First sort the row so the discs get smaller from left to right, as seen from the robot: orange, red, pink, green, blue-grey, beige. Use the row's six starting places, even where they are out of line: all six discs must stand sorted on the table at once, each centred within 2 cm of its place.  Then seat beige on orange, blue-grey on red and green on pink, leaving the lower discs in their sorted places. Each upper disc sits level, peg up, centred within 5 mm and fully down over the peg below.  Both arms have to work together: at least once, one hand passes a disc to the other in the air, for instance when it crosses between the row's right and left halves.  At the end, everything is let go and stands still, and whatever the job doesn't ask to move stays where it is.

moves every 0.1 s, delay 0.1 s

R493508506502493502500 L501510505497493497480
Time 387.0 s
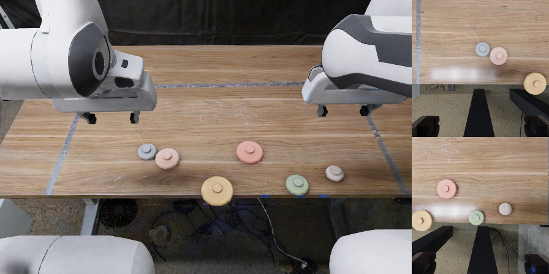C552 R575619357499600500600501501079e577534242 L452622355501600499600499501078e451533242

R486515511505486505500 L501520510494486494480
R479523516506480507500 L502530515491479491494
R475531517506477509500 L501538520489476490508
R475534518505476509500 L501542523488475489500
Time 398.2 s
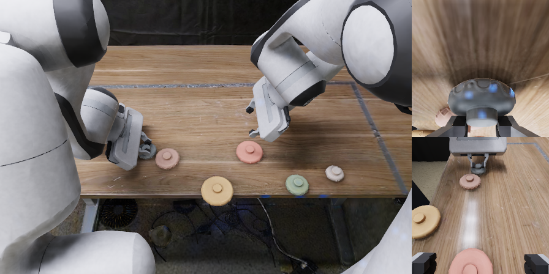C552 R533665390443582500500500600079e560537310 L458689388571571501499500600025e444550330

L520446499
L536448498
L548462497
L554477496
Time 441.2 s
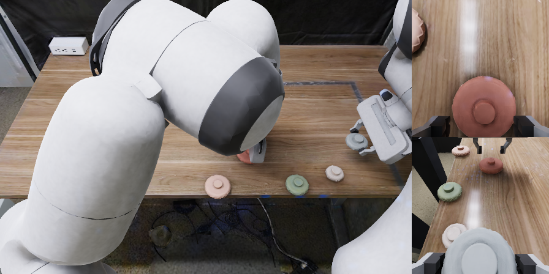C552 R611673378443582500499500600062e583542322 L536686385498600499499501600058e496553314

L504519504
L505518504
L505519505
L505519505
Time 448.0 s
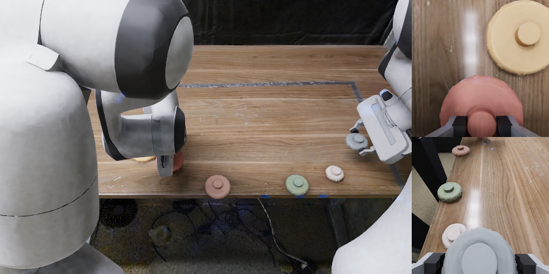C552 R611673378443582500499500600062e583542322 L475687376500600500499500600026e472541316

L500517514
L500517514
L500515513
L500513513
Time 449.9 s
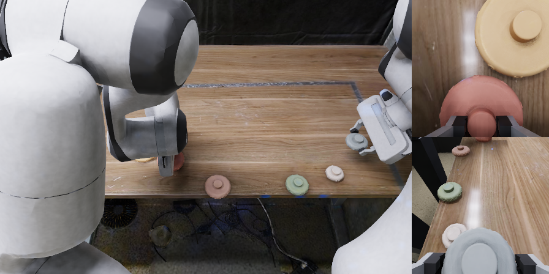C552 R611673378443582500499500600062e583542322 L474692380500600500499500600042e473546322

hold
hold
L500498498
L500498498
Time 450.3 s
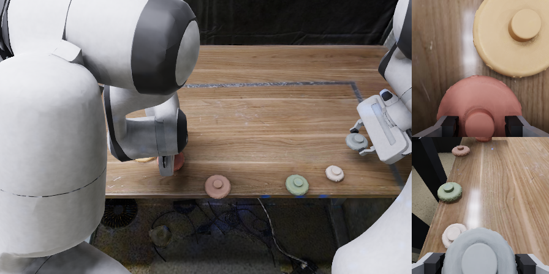C552 R611673378443582500499500600062e583542322 L474692380500600500499500600042e473546322

L500498498
L500490498500500500515
L500481498500500500515
L500470498500500500508
L500459497
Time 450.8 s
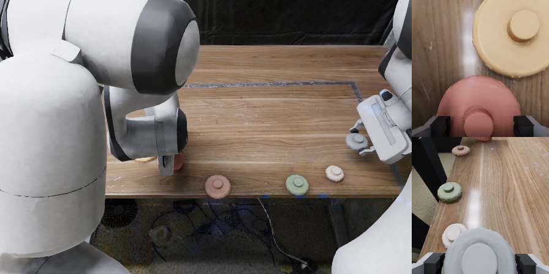C552 R611673378443582500499500600062e583542322 L474692380500600500499500600058e473545321

L515459491
L529462485
L536471480
L542482478
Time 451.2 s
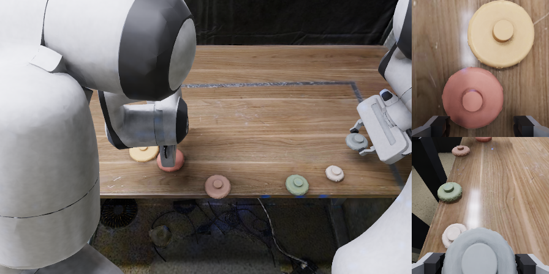C552 R611673378443582500499500600062e583542322 L478683382500600501500499600058e473541315

L542490477
L542495479
L542497480
L544498481
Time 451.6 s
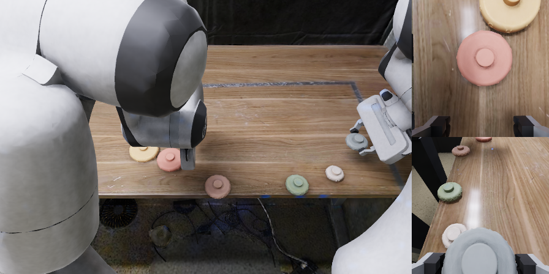C552 R611673378443582500499500600062e583542322 L494680376501600501500499600058e476539309

L545498483
L546499485
L547500487
L546502488499499502500
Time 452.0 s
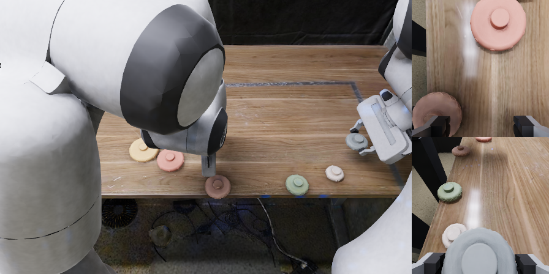C552 R611673378443582500499500600062e583542322 L506680372502600501500499600058e480539307

L546504489499499503500
L546505489499498503500
L546506489499498504500
L547506490499498504500
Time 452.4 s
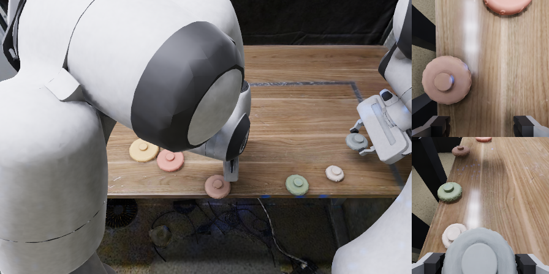C552 R611673378443582500499500600062e583542322 L520680368503600501500499600058e485540305

L547506490499499504500
L546505491499499503500
L546505491500499503500
L546505491500498504500
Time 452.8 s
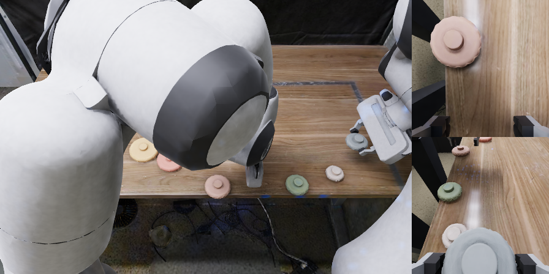C552 R611673378443582500499500600062e583542322 L535681364503600500501500600058e491543303

L546505491500498504500
L547505491500498504500
L547505492500499504500
L544505493500499504500
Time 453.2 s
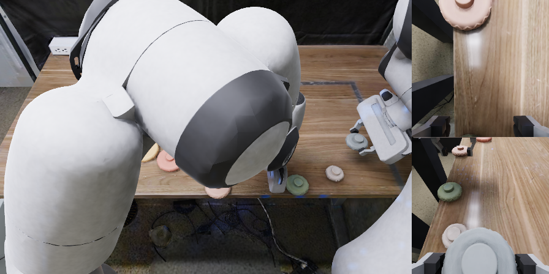C552 R611673378443582500499500600062e583542322 L550682360503600499500501600058e497546302

L532504496501499504500
L527504497501498504500
L522503498501498504500
L520501498501498504500
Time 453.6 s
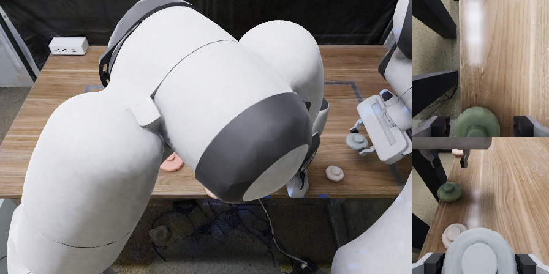C552 R611673378443582500499500600062e583542322 L560683358503600499501501600058e501550301

L518500498501498504500
L516500498501498504500
L513500499501498504500
L511501499501499504500
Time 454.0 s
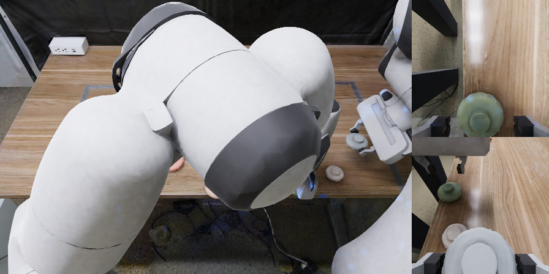C552 R611673378443582500499500600062e583542322 L565683357503600499500501600058e504551300

L510501499501499504500
L510500499501499504500
L509500499502498504500
L507499500502498504500
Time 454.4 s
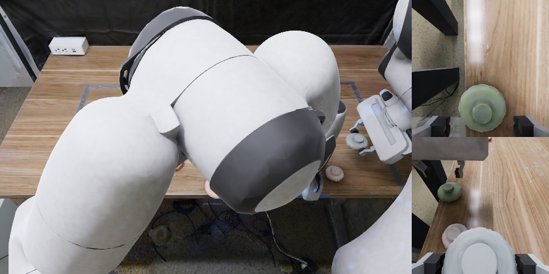C552 R611673378443582500499500600062e583542322 L568684356503600498501502600058e505552300

L504499500502498504500
L501499501502498504500
L500499502501498504500
L499499502501498504500
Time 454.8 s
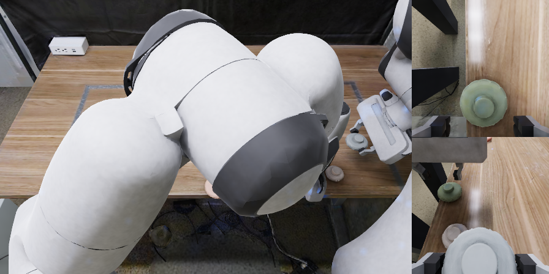C552 R611673378443582500499500600062e583542322 L569684356503600499501501600058e505553300

L499499502501498504500
L499498502502499503500
L499499502
hold
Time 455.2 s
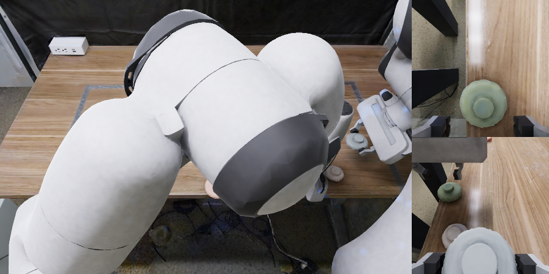C552 R611673378443582500499500600062e583542322 L569683356500600500500500600058e505553300

hold
hold
hold
hold
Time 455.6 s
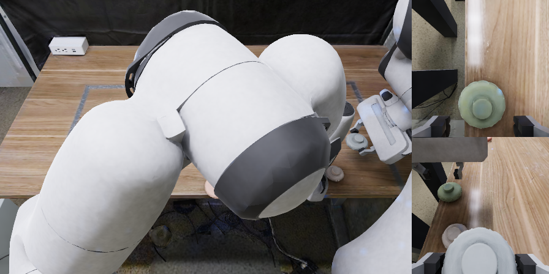C552 R611673378443582500499500600062e583542322 L569684356500600500500500600058e506553300

hold
L500507501
L500513501
L500517501
L501515501
L503514502
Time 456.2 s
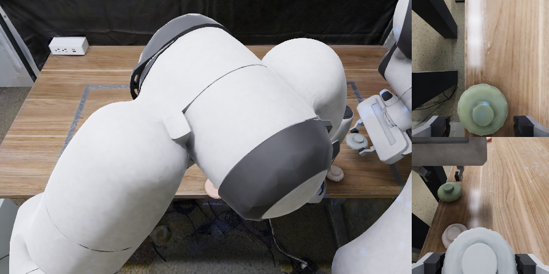C552 R611673378443582500499500600062e583542322 L568687356498600500500500600058e507555300

L504511501
L504510501
L504509500
L504509500
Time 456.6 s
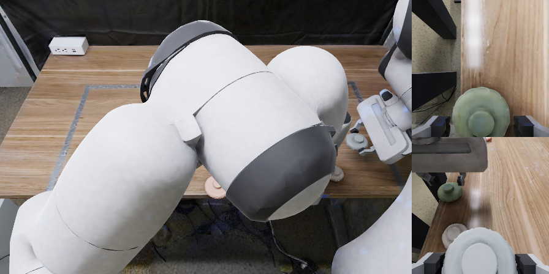C552 R611673378443582500499500600062e583542322 L568690356497600501500499600058e509557301

L504510500499499497500
L505508499499499497500
L505506499499499497500
L505504499499499497500
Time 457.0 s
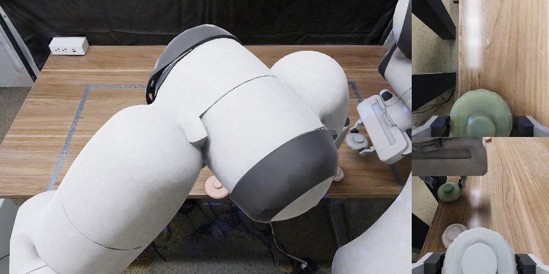C552 R611673378443582500499500600062e583542322 L568692356497600501500499600058e510558301

L504502499499499496500
L504501499499499496500
L504501499499499496500
L502501499499499497500
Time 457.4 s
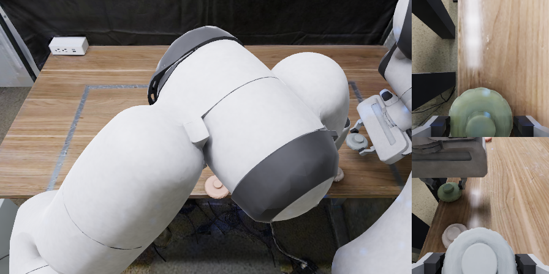C552 R611673378443582500499500600062e583542322 L569692357498600501500499600058e510558301

hold
hold
hold
hold
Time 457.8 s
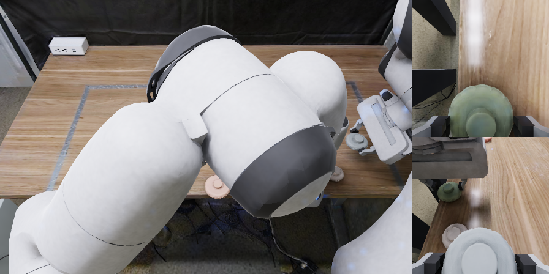C552 R611673378443582500499500600062e583542322 L569693357500600500498500600058e510559302

hold
hold
L499500499500501500460
L499500499500500500460
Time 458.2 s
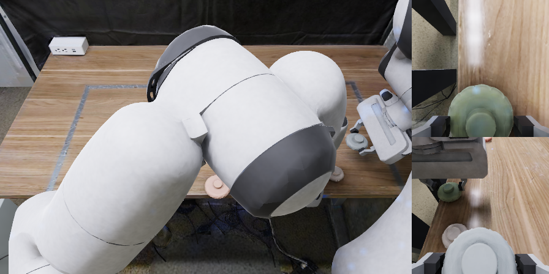C552 R611673378443582500499500600062e583542322 L569693357500600500499500600041e510559302

L499500499500500500460
L499498498500500500474
L499497498500500500474
L499497498500500500474
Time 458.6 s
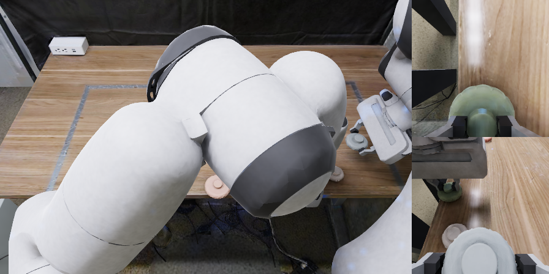C552 R611673378443582500499500600062e583542322 L569693356500600500499500600026e510558302

L499487498
L499476498
L492461504
L483447511
L470453519
L461463525
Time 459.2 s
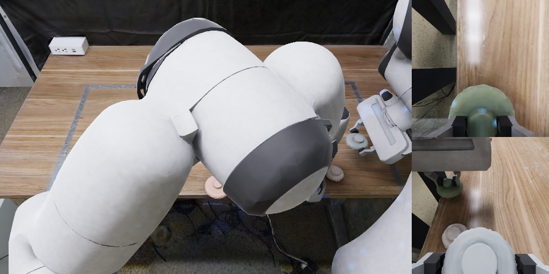C552 R611673378443582500499500600062e583542322 L569684360502600501499499600026e506555302

L455477528
L464487520
L465492520499500503490
L467493521
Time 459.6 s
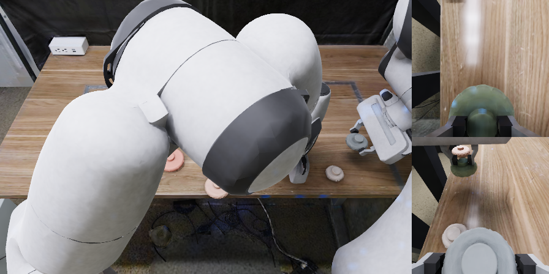C552 R611673378443582500499500600062e583542322 L559680368502600500498500600026e501551304

L464492525
L472492519
L469492521
L468493522
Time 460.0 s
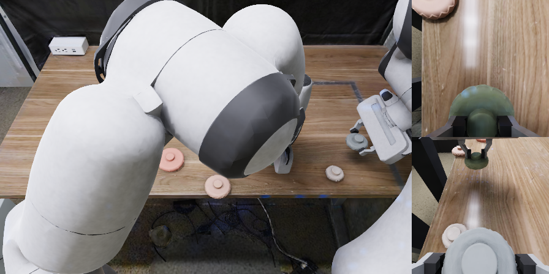C552 R611673378443582500499500600062e583542322 L551681375501600500498500600026e499551307

L464494525
L472494519
L476503515
L483511510
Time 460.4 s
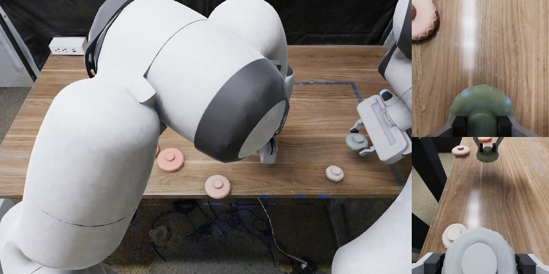C552 R611673378443582500499500600062e583542322 L541681384501600501499499600026e496551311

L487517508
L491518507
L495519506
L499516505
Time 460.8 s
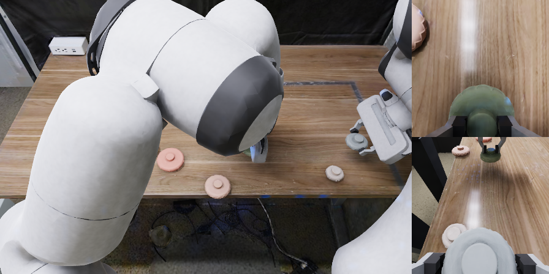C552 R611673378443582500499500600062e583542322 L537685385500600500499500600026e496552313

L503514504
L504511505
L505508505
L504508506
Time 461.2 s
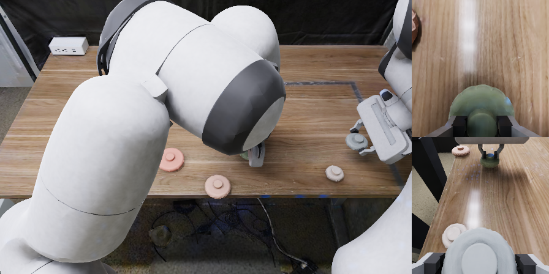C552 R611673378443582500499500600062e583542322 L536689385499600500499500600026e497555315

L504508506
L504509506
L504507505
L504504505
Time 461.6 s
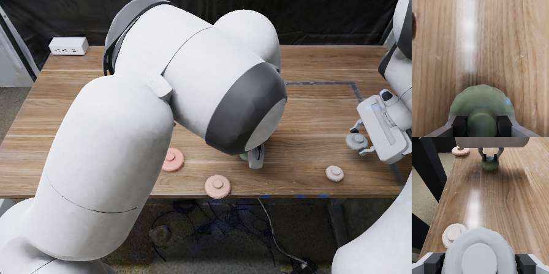C552 R611673378443582500499500600062e583542322 L537691385499600500499500600026e498556316

L504502505
L504500505
L504499505
L504499505
L503500504
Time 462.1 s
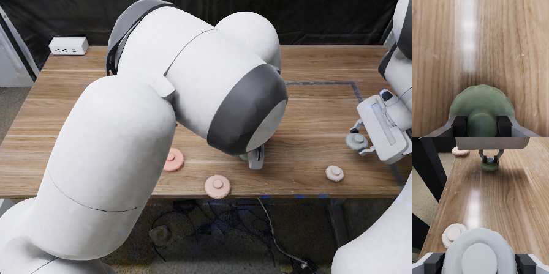C552 R611673378443582500499500600062e583542322 L537692385500600500499500600026e499557316

L502501503
hold
hold
hold
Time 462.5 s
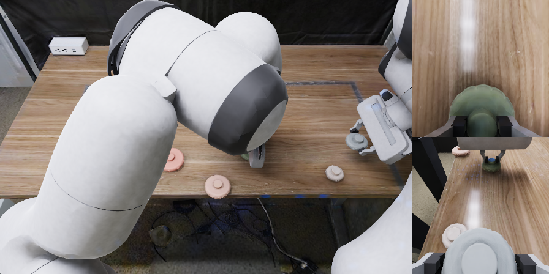C552 R611673378443582500499500600062e583542322 L538692386500600501499499600026e499557317

hold
L500498499
L500498499
L500498499
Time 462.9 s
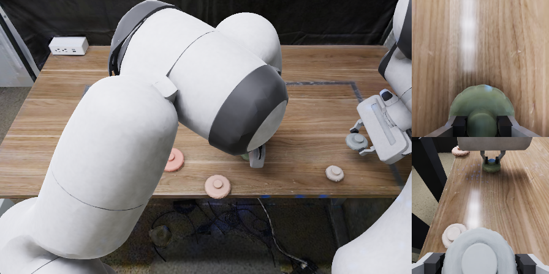C552 R611673378443582500499500600062e583542322 L538693386500600500499500600026e499558317

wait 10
L499498499500500500518
L499499499500500500518
L499499499500500500518
hold
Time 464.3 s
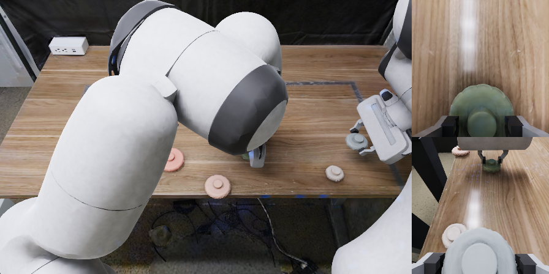C552 R611673378443582500499500600062e583542322 L538692386500600500499500600045e499558317

hold
L498501499
L498501499
L498492499500500500514
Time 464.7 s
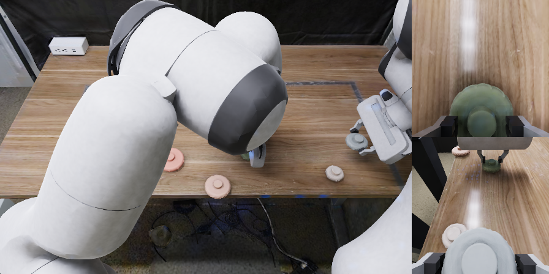C552 R611673378443582500499500600062e583542322 L538692386500600500499500600044e498557317

L499484499500500500514
L499472499500500500508
L498464499
L489458498501501501520
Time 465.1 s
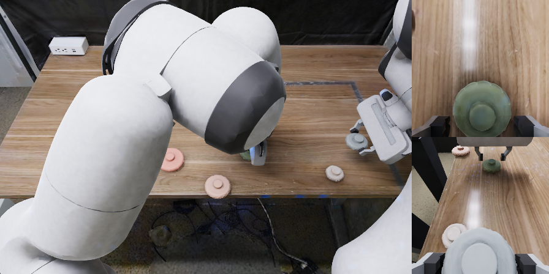C552 R611673378443582500499500600062e583542322 L538688386501600499499501600058e497555316

L480456495501501502520
L474459493501501502511
L464469490
L457477489501502502500
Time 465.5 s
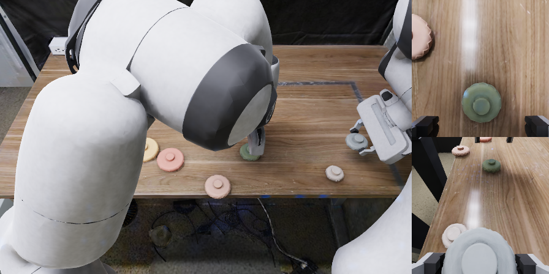C552 R611673378443582500499500600062e583542322 L535676386502600499498501600078e491548311

L451484488501502503500
L448488488502502503500
L448488489502502502500
L448488490503502501500
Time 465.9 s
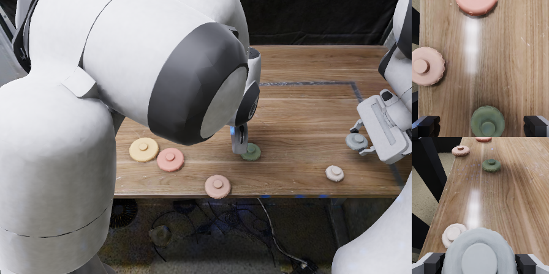C552 R611673378443582500499500600062e583542322 L520671383500600498497502600077e483541307

L449487491503502501500
L449486491503502501500
L450486491503502501500
L450486491503502500500
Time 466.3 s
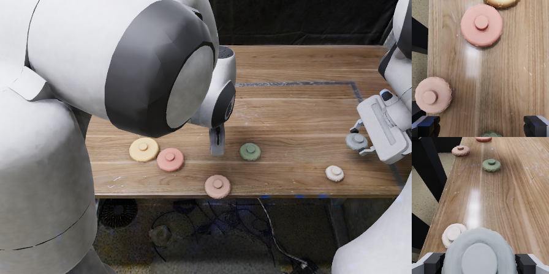C552 R611673378443582500499500600062e583542322 L507669380500600498497502600077e476537304

L450486491503502500500
L450486491503502501500
R488501494 L450486491503502501500
R475503487 L451486491503502500500
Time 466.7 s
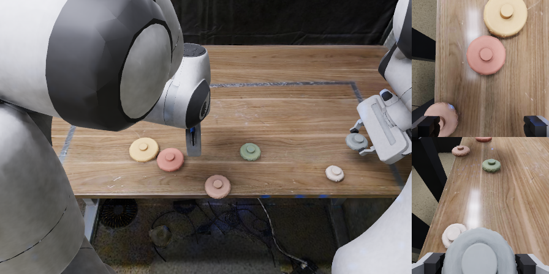C552 R610673378443582500499500600062e582542322 L490666377500600498497502600077e466532300

R464504481 L451486491503502500500
R456503476 L451486491503502500500
R453498474 L450485491503502500500
R452494474 L451485491502502500500
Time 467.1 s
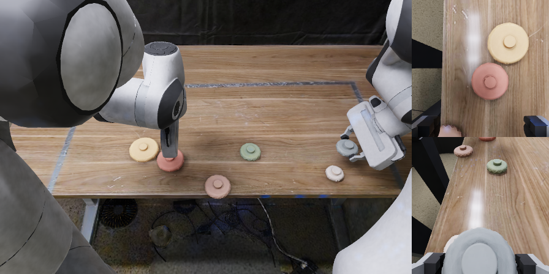C552 R602677374443582497498502600062e580541321 L478663375500600498497502600077e458530295

R453491474503502501490 L451485491502502500500
R454490474503502501490 L451485491
R455490473 L451485491
R455492473 L451485491
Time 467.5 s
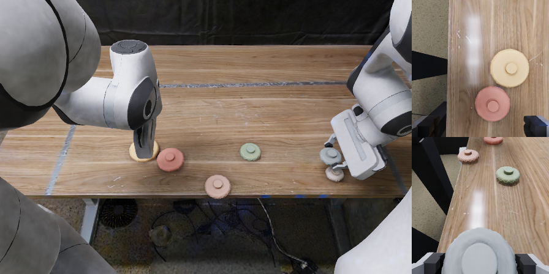C552 R589678368442582497498502600062e577538316 L463660372501600498497502600077e450528290

R455493473 L451486490
R455495473 L451486490
R462504477 L450486490
R469513480 L450485490
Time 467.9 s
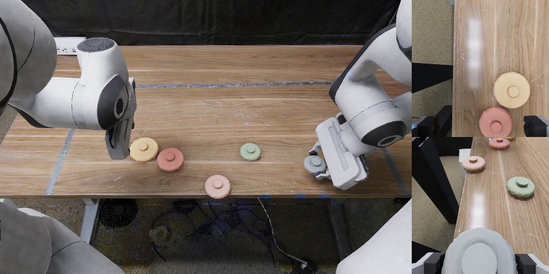C552 R575679361442581498500502600062e575536312 L447657369501600498498502600077e443528283

R476521483 L450485491
R486526488 L450485491
R495530492 L450486491502502501500
R500532495499498498490 L450486491502502502500
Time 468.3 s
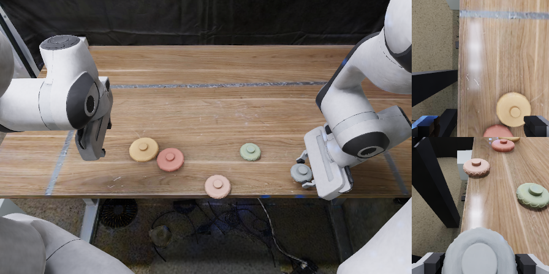C552 R568685357441581501501499600062e572537315 L433653366502600498498502600077e438528276

R502528499 L449486491502502502500
R502525503 L448486492
R501521504 L447485493
R501516504 L446484493
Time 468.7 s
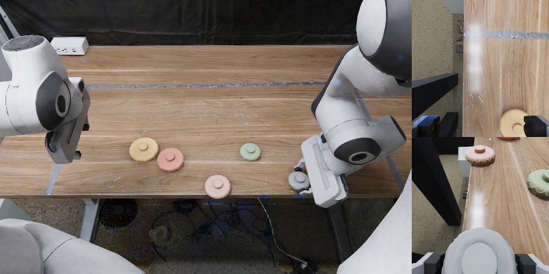C552 R569691356442582499500501600062e570541321 L421651363502600499498501600077e436528272

R501513503 L445484494500501503500
R500510503 L448485494500501503500
R500507503 L459487497500501503500
R499505502 L464489498500501504500
